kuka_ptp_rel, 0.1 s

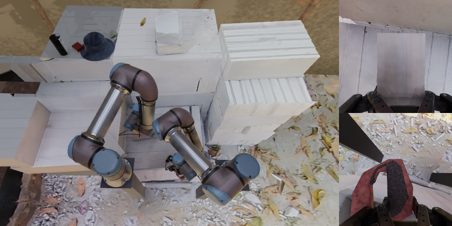R joints 129 9 119 -215 -91 21, 130 -42 33, -1 -4 -100, -33 94 -4, 51. L joints 65 -17 119 -192 -92 55, 434 241 156, -2 -4 -100, 98 18 -3, 74. Camera -199 48 1537, 49 -1 -87, 2 -100 2

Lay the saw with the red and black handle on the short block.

R: PTP_REL {A1 0.06, A2 -0.09, A3 0.07, A4 0.02, A5 -0.01, A6 0.07}
R: GRIP(10.8)
L: GRIP(33.7)
